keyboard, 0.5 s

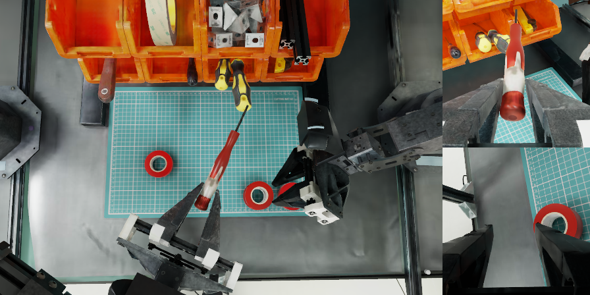R 113 526 11, -67 67 -32, 13 52 84, 36. L -14 413 -1, 39 23 89, 91 2 -41, 18. Camera 678, 2 99 16, 100 -2 0

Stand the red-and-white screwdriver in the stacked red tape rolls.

R> a31 r57 w9 k27 e23 j15 L> x18
